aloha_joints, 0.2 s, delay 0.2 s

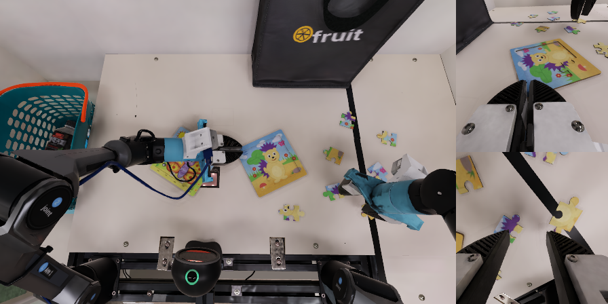R joints -20 73 -36 2 56 22, 179 -340 41, 5 1 -100, -64 -77 -3, 52. L joints -23 121 -51 74 -57 -25, 311 -46 20, 12 -91 -39, -99 -12 -2, 4. Camera 143 -26 585, 28 1 -96, 1 -100 -1
[-0.404, 2.113, -0.890, 1.292, -0.992, -0.442, 0.04, -0.344, 1.266, -0.636, 0.026, 0.976, 0.380, 0.55]

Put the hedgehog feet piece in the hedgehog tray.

[-0.404, 2.131, -0.872, 1.312, -0.918, -0.447, 0.04, -0.682, 1.342, -0.644, 0.040, 0.893, 0.376, 0.55]
